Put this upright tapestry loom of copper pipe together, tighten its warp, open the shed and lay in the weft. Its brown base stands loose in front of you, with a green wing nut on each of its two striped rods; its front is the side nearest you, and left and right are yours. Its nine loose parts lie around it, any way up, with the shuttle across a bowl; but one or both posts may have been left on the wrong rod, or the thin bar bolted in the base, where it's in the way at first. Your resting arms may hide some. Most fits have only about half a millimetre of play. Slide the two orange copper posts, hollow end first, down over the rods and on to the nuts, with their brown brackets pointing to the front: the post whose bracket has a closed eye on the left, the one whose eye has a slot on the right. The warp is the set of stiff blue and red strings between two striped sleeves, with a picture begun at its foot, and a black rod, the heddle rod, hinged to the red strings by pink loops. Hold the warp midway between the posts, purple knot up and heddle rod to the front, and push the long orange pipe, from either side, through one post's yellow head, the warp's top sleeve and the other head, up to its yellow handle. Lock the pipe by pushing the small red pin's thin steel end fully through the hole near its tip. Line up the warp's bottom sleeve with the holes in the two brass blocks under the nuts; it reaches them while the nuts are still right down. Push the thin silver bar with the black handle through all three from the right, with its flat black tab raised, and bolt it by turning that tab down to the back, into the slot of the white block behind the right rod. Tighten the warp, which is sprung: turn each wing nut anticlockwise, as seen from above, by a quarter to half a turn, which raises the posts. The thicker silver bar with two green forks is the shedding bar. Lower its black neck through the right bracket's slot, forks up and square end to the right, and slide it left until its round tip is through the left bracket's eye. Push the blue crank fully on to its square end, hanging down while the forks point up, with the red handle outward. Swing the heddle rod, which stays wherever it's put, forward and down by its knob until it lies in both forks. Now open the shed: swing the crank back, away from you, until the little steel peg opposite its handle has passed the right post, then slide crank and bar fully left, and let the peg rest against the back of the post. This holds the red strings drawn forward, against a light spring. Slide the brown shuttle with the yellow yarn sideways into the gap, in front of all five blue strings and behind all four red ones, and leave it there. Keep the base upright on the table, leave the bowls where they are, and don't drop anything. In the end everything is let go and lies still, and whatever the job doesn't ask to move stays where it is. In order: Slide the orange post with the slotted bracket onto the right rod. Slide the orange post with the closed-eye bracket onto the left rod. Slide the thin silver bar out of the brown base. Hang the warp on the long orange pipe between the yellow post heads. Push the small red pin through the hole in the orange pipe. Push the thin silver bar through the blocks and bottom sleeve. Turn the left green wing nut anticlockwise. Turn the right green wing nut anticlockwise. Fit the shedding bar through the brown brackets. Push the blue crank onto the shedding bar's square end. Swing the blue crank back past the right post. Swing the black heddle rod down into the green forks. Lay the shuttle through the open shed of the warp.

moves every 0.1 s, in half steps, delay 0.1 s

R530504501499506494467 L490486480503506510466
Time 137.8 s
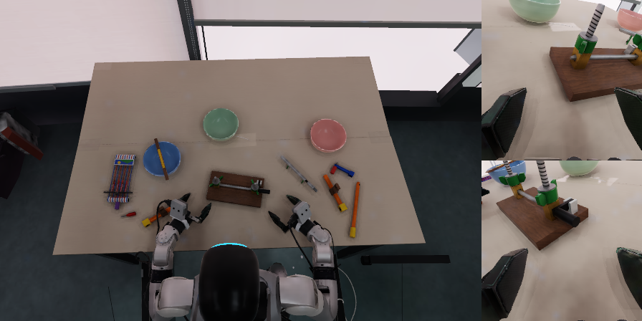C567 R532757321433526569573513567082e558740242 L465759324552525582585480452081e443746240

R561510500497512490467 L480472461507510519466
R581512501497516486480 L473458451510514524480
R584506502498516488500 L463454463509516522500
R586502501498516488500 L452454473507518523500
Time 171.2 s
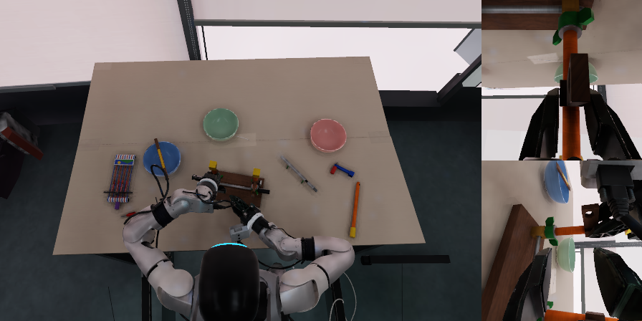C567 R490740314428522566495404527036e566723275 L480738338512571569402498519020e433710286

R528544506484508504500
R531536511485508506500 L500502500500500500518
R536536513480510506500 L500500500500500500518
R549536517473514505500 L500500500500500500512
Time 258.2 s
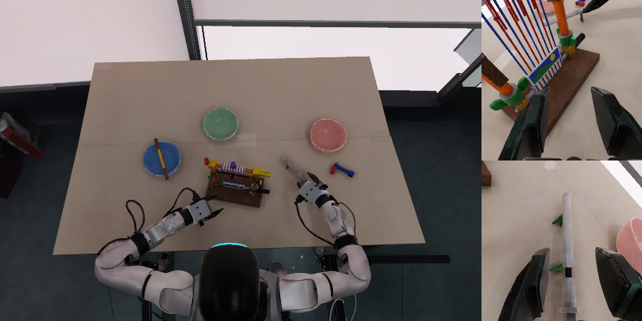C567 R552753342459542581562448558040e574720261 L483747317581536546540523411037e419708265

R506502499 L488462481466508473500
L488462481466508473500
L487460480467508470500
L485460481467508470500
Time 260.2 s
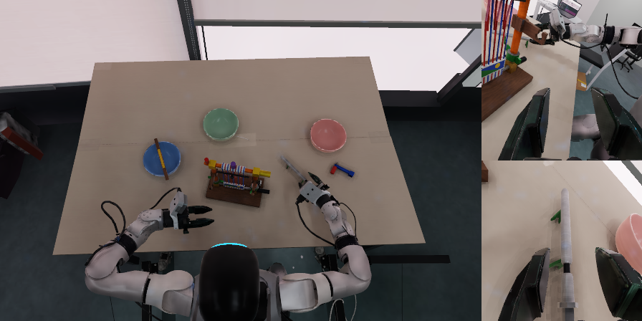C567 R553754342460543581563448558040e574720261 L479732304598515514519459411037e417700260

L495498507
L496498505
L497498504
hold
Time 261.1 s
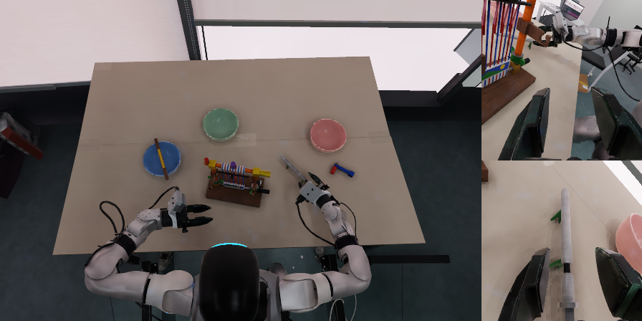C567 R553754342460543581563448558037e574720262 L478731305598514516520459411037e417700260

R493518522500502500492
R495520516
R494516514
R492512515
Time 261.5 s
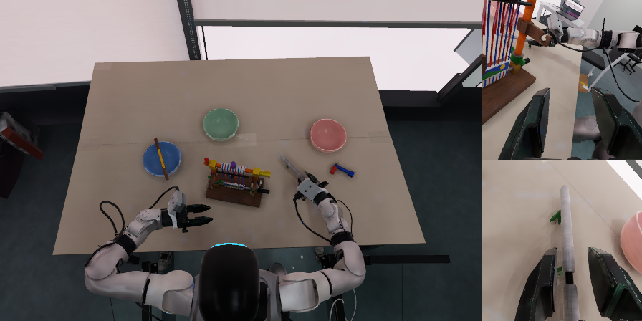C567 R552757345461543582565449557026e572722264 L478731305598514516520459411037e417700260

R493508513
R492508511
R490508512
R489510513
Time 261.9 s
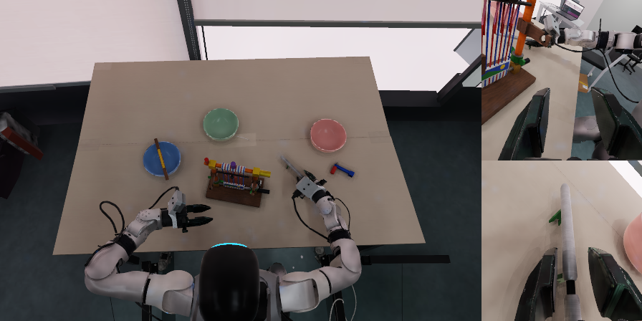C567 R551758347462543582565449557026e570724267 L478731305598514516520459411037e417700260

R490508512
R492504506499498498474
R495500503500496500474
R494500501500496500487
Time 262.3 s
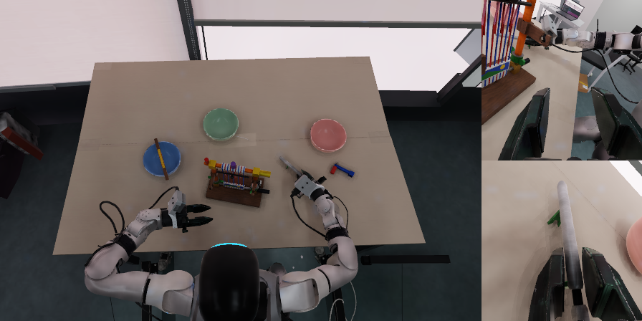C567 R550759349461543582565449557014e569725268 L478731305598514516520459411037e417700260

R494500501500498500487
R494500501499498498487
R494500501
R496500500
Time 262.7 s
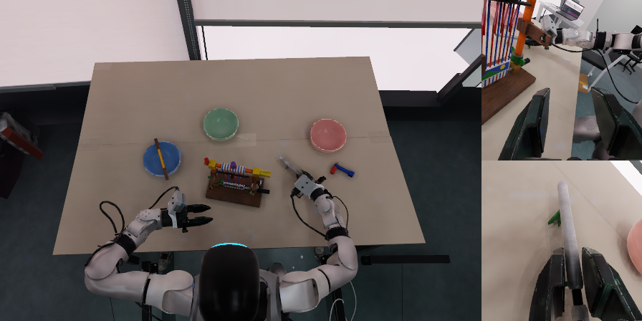C567 R550759349461543581564449557014e569725268 L478731305598514516520459411037e417699260

hold
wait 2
R498472501
R500442500
R483410502506490499490
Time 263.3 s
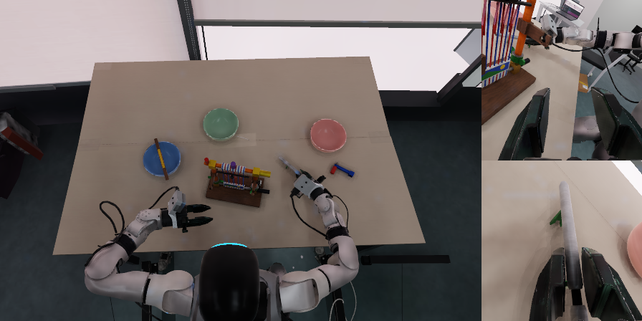C567 R550757349461544581562448559013e569723268 L478731305598514516520459411037e417699260

R465394502510478497489
R451394501514468493489
R446394501518464491489
R445400494519464488490
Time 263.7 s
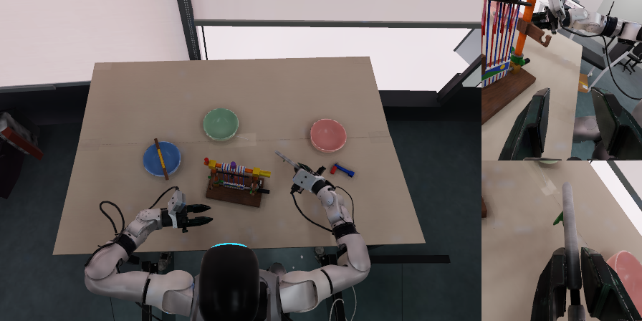C567 R544741348451542576550442564012e573715268 L478731305598514516520459411037e417699260

R446400492520464487490
R445400485521464485490
R446400483521464485490
R447400476521464485490
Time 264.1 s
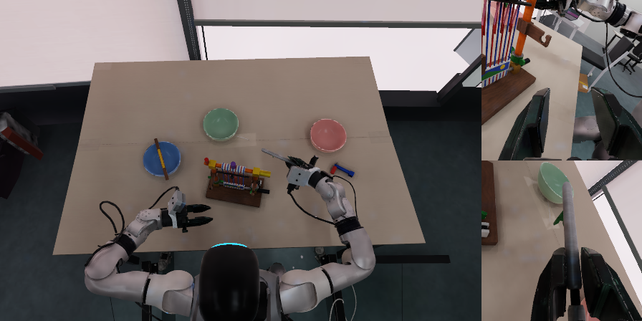C567 R533725346438540568530432567012e574709270 L478731305598514516520459411037e417699260

R447400471521464485490
R449404466521464485490
R449406461521464485490
R448424457518466482490
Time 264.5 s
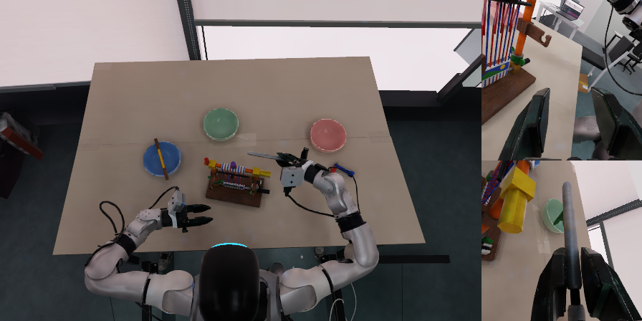C567 R523709339427540556506422563012e574703272 L478731305598514516520459411037e417699260

R448440455517466480490
R469466471511480487490e495496512
R468486474511480486490
R459494469510476481490
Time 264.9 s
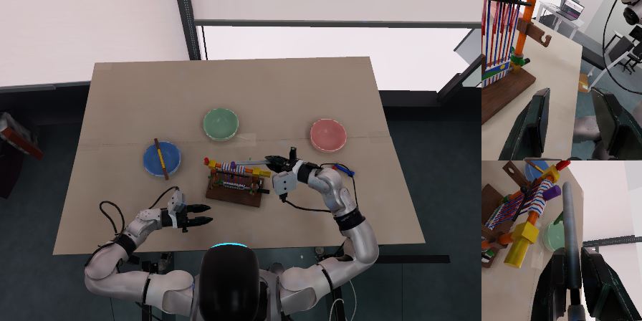C567 R515701332422544545486418555012e573700274 L478731305598514516520459411037e417699260

R451502462514472475490
R450516460513470473490
R453528461513470473490
R454532463511470474490
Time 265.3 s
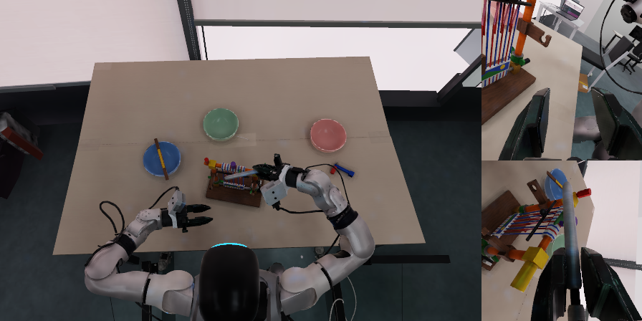C567 R506703324423553535464418545012e571700278 L478731305598514516520459411037e417699260

R461538464511468474490
R464540465512466476490
R466544466514466479490
R466546466515464481490
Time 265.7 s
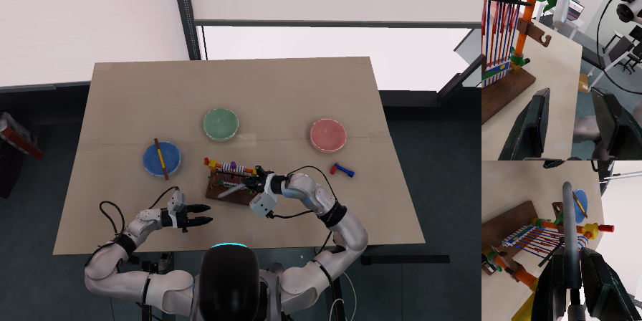C567 R499710317426563522443423530012e568701282 L478731305598514516520459411037e417699260

R466548468516464483490
R468544474513468486490
R474534480512476492490
R477526485511482495490
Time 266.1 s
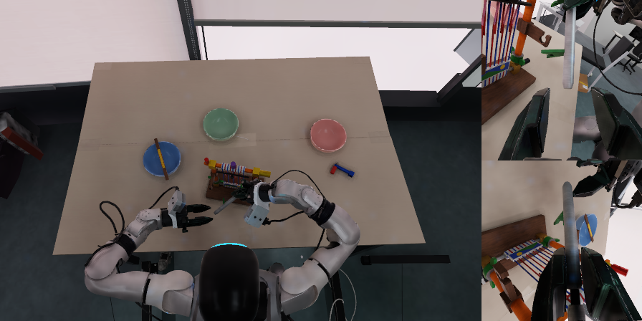C567 R493719310429570512431428511012e565704285 L478731305598514516520459411037e417699260

R478518489510484497490
R479516490506486499490
R484510495505490502490
R487508496505492502490
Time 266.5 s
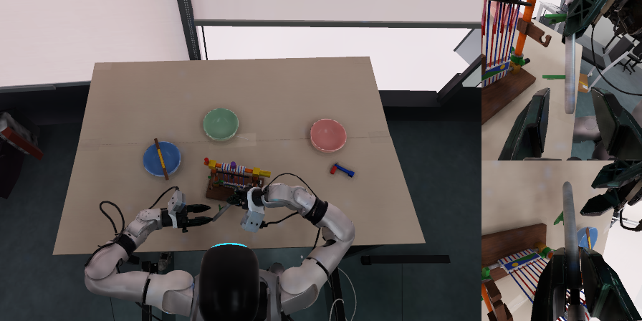C567 R490724307431572508428430500012e562706287 L478731305598514516520459411037e417699260

R487506497505494502490
R487508496503494501490
R488508495503494501490
R489506497501494502490
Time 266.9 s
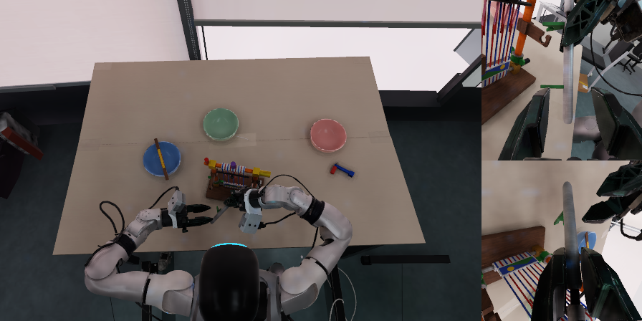C567 R489726306431572507428431495012e561707288 L478731305598514516520459411037e417699260

R493500499
R496498500
R496496502
R496496502
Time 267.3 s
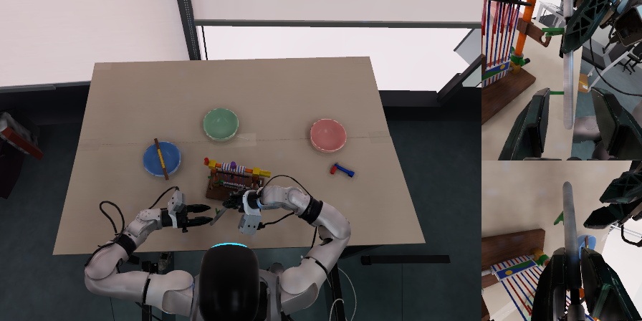C567 R488727306431572506427432493012e561707288 L478731305598514516520459411037e417699260

R496496502
R498496501
hold
hold
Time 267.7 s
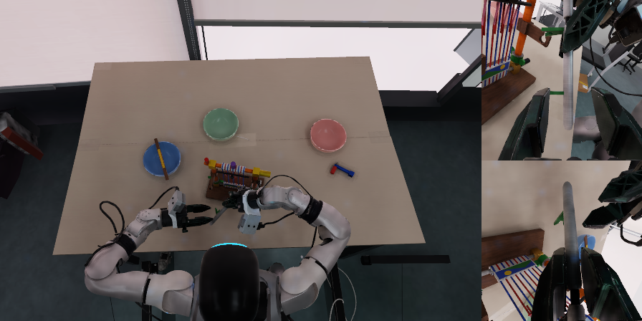C567 R488727306431572506428431493012e561707288 L478731305598514516520459411037e417699260

hold
hold
hold
L514502502505496509488
L527502504508492516488
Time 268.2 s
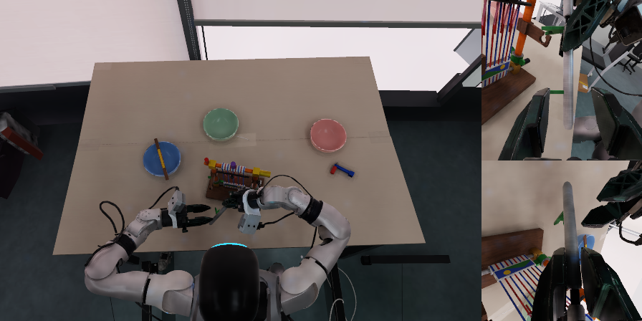C567 R488727306430571506428431493012e561707288 L478731305598515517521459411035e417699260

L534502500509492518493
L530506501506496512500
L523506502504498507500
L519506502
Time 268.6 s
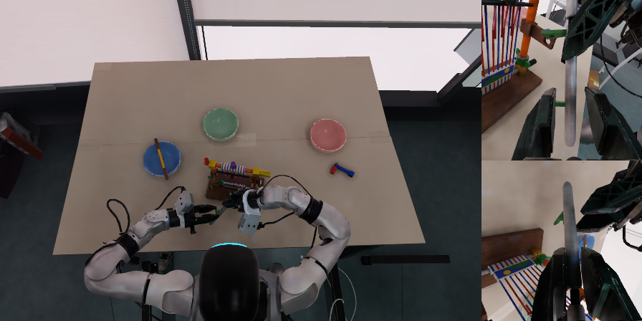C567 R488727306430571506428431493012e561707288 L483731306595521522528464411026e417699260

L512504498
L513504500
L516504501
L518504500
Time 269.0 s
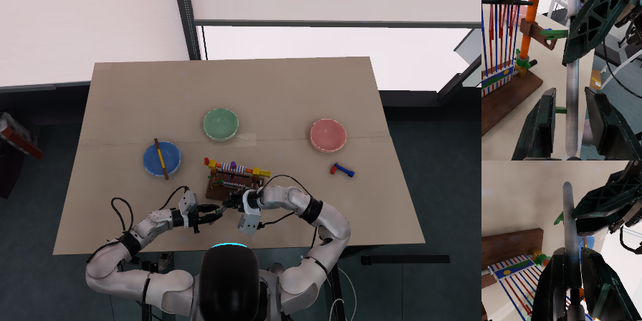C567 R488727306430571506428431493012e561707288 L485732307595522522529465411026e418700261

L512504498
L508502498502502504474
L505500497502502504474
L504500498501502502488
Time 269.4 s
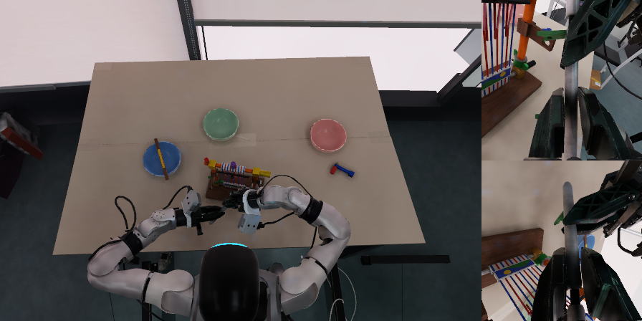C567 R488727306430571507428431494012e561707288 L487732307595522522529465411012e418701263

L504502498501502502489
L504502498503500501489
hold
hold
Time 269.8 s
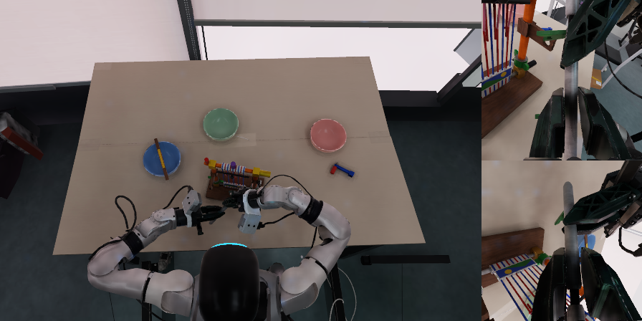C567 R488727306431572507428431494012e561707288 L487733307595523522529466411011e418701263

hold
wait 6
R498498501
R501498502
R501498502500500500516
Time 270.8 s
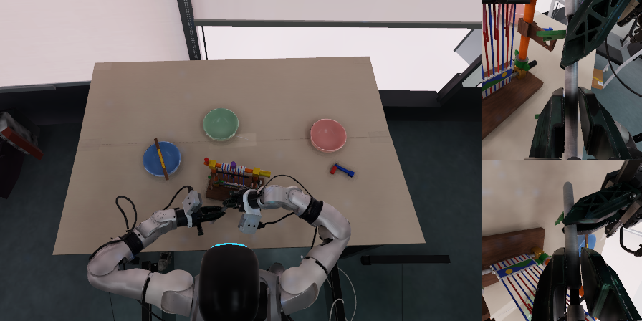C567 R488727306431572507428431494012e561707288 L487733307595523523530467411011e418701263

R500498500500500500516
R501500502500502500512
R506504503 L496500502
R506504503 L496500502
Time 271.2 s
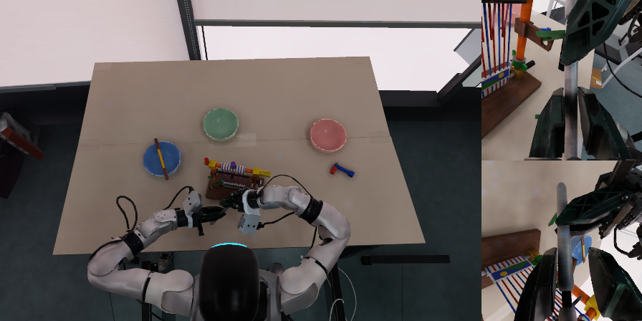C567 R487726306429570506430429493027e561707288 L488733306595523522529466410011e418701263

R506506503 L496500502
R506506503 L496500502
R525484501 L497500504
R546460499
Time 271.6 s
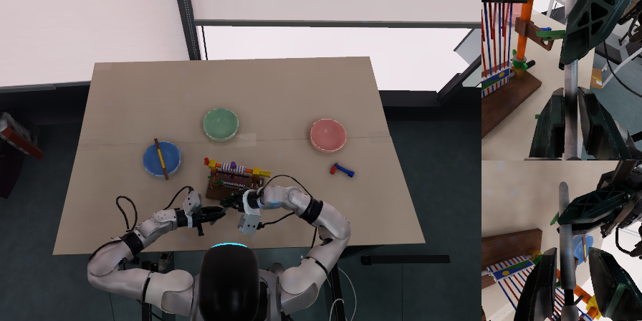C567 R488726306430571507429430494027e561707288 L488733306595523522529466410011e418701263

R535464493
R528456490497498504515
R537448492496502505515
R531456495496504505508
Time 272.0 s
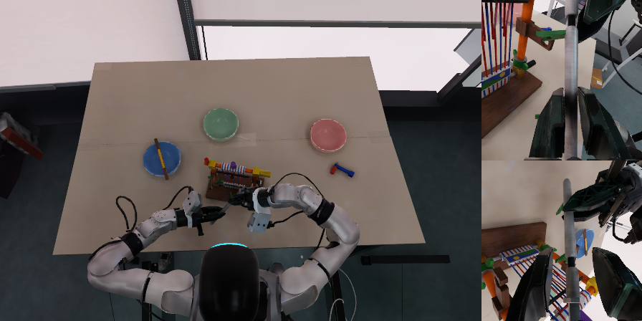C567 R495720306431572508428431495037e565703284 L487733307595523522529466410011e418701263

R522454500491512514500
R521448505488522520500
R522444516483532524500
R515448519482532527500
